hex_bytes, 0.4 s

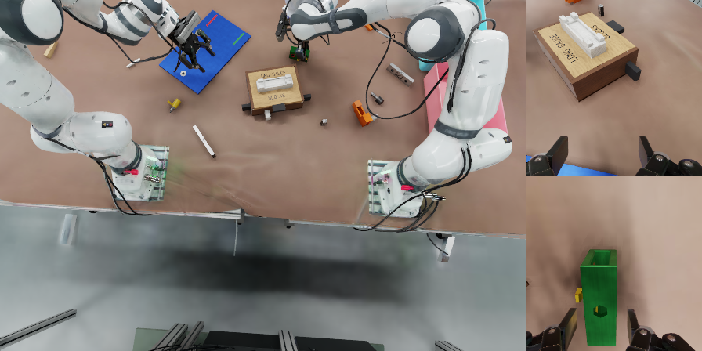R 188 1001 769, 24 97 -6, 26 0 97, 53. L -212 909 653, 61 73 -31, -45 0 -89, 73. Camera 1035, 0 98 22, 100 0 0

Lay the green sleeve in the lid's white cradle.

806800802800800800620800800800800800800215
